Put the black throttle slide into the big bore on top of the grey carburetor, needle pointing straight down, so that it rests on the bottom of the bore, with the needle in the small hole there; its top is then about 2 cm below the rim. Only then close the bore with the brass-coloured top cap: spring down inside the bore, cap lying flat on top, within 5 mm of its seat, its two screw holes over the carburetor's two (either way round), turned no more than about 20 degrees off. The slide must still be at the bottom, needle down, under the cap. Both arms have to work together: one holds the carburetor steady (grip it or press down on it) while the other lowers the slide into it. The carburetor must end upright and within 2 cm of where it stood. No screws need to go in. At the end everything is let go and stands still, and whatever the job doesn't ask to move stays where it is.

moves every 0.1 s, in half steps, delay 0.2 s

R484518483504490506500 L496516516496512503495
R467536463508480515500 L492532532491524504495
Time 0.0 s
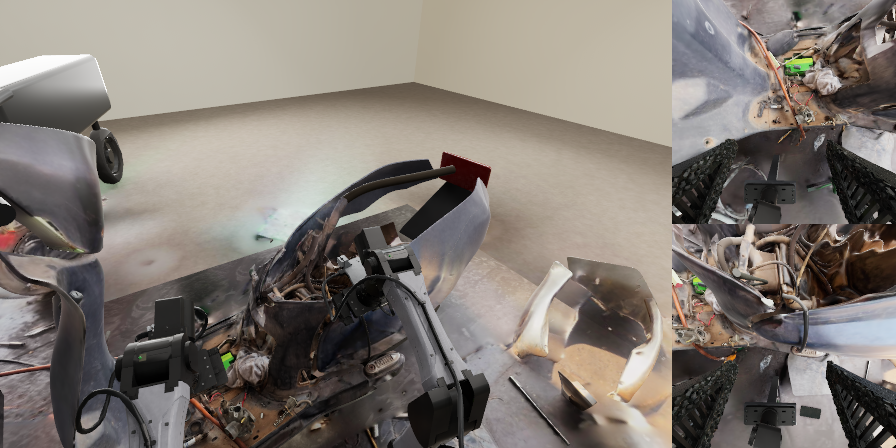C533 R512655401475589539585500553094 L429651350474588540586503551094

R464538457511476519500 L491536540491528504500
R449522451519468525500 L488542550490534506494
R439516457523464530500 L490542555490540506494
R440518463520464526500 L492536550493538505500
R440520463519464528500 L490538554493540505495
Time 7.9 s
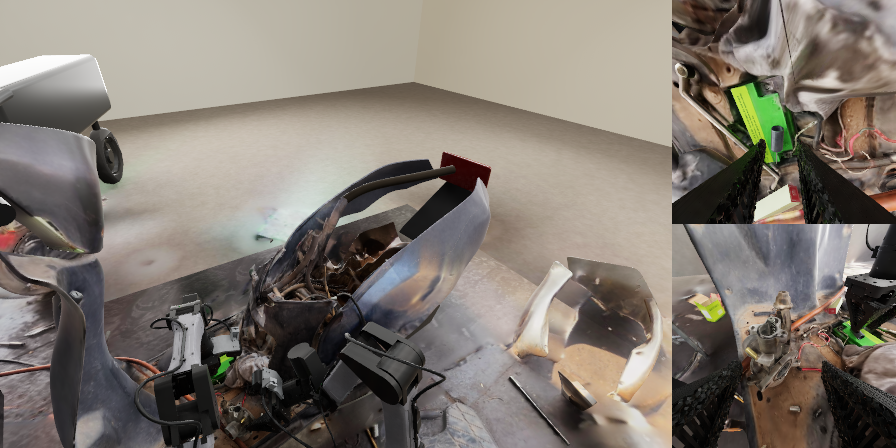C533 R444711371408535482481501598085 L412721408505599514535511407035

R491504495499494502500 L496514507502506501500
R489506495500492500500 L496512507504504502495
R490510493498492499500 L498516508504504502495
R486506493500492500500 L498522508
R487510491498492499500 L498528504
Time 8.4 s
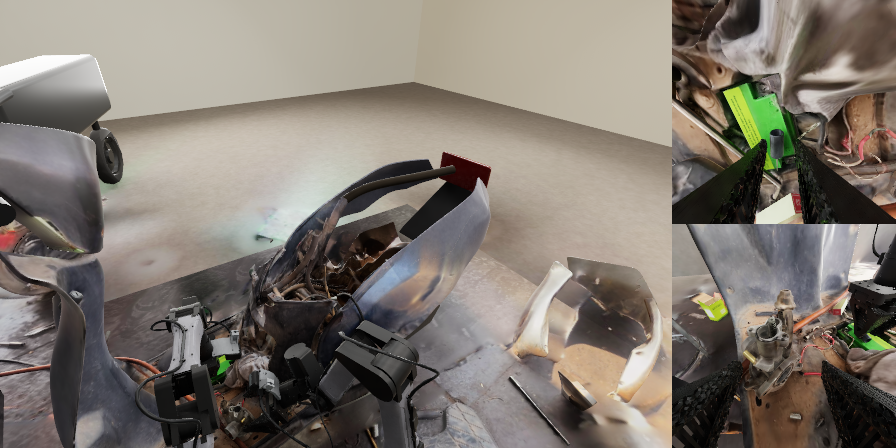C533 R442711371408534479477500597085 L412723409506599514531511406030

R487510491498492499500 L499528502
R488512492498492499500 L499528502
R492508494498494499500 L499522502
R496506494 L497518501
R500504496 L496516500
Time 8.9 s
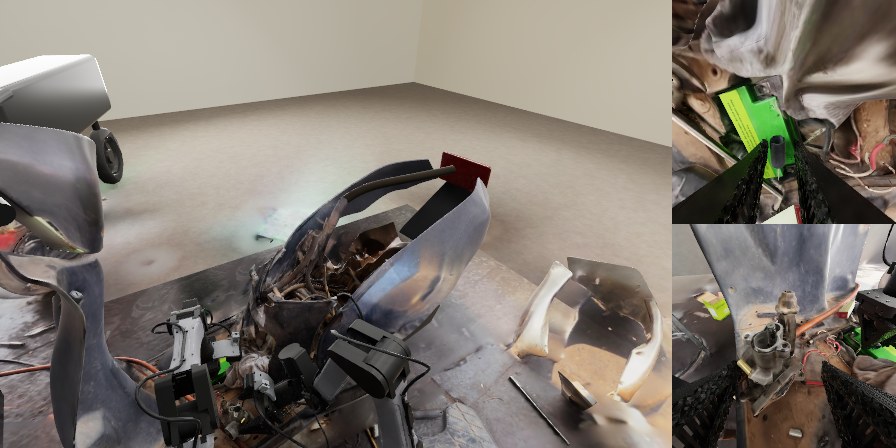C533 R439713370409534475474500596085 L412726409507599514531512406030

R499504497 L496514500
R499504497 L496514498
R499504497 L496514498
R502504496 L496514498
R502506496 L495514497
R501506498 L496514498
R501506498 L496514498
R501506498 L495514497
R501504498 L495514497
R501504498 L496514498
R501504498 L496514498
R501504498 L496514498
R501504498 L495514497
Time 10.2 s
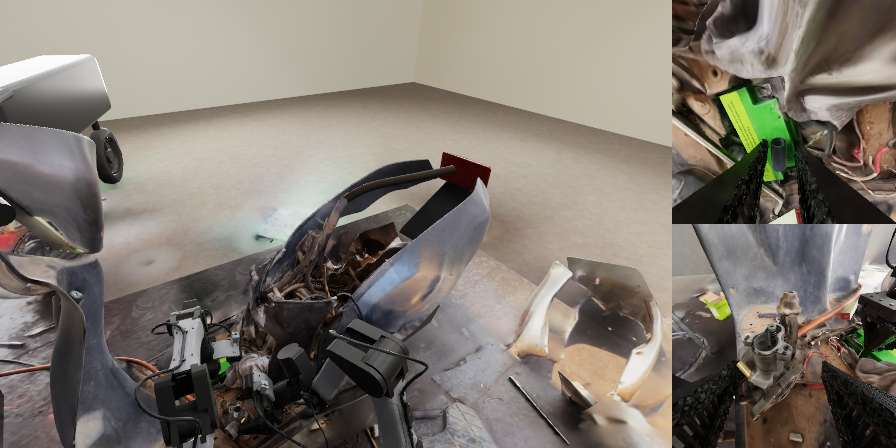C533 R439712369409534474473500596085 L412726410508599515531512406030

R501504498 L495514497
R501504498 L495514497
R502504496 L496514498
R503504499 L496514498
R503504499 L495512497
R503504499 L495510497
R503504499 L496510495
R503504499 L496510495
R503504499 L495510497
R503504499 L495508497
L493508496
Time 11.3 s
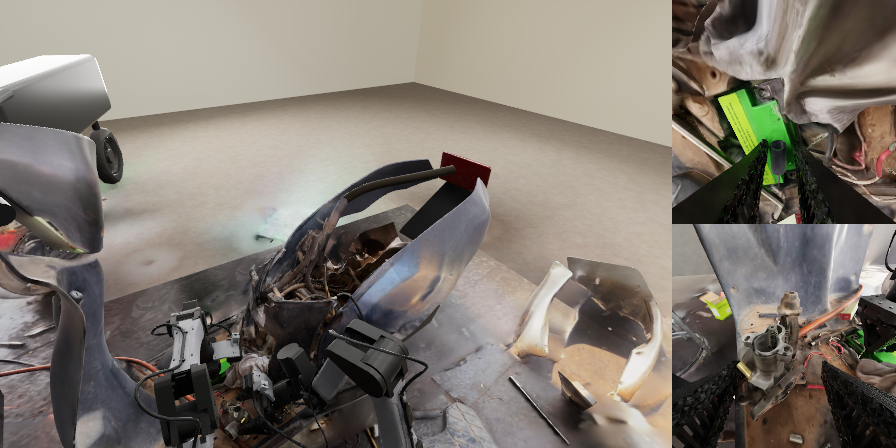C533 R439713369410534474472501596085 L412727410509598515531512406030

L493508496
L493508496
L493508496
R501504498501500503500 L493510496497500505495
R502508496499500506500 L493512496497500505495
R504510493498500508500 L495512497497500505490
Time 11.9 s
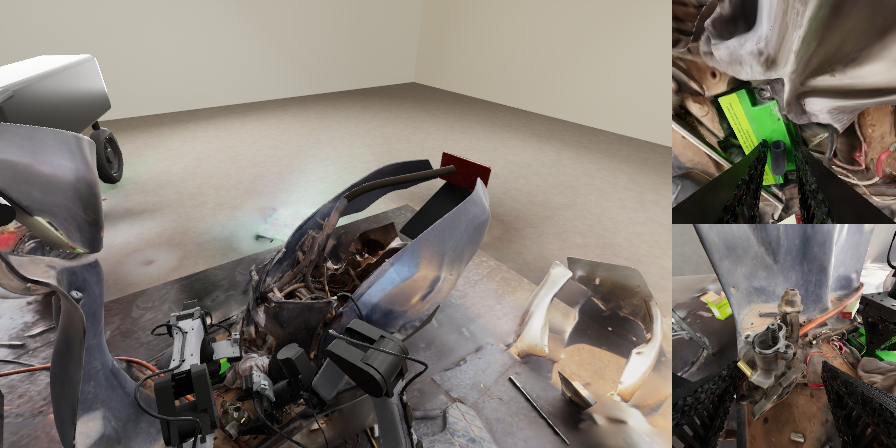C533 R439713369410534474472501596085 L412727410509598515531512406027

R505506491498500513500 L495512497498500504490
R505500491499500511500 L495512497498500504490
R503494495500500509500 L495514497497500505491
R501488498501502507500 L493514501499500506493
R502492496 L493514501499500506493
